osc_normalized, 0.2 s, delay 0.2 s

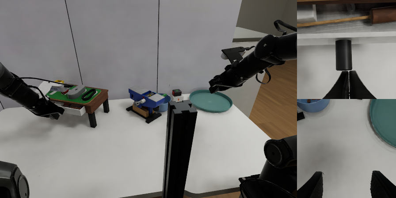R 290 -281 215, 63 15 -77, 23 -97 0, 45. L 401 327 93, 45 -26 -85, -46 -89 3, 0. Camera -224 70 498, 85 -16 -50, -18 -98 0

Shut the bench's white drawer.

[0.000, 0.000, 0.000, 0.000, 0.000, 0.000, 0.08, 0.026, -0.014, 0.000, 0.000, -0.007, 0.002, 1.00]
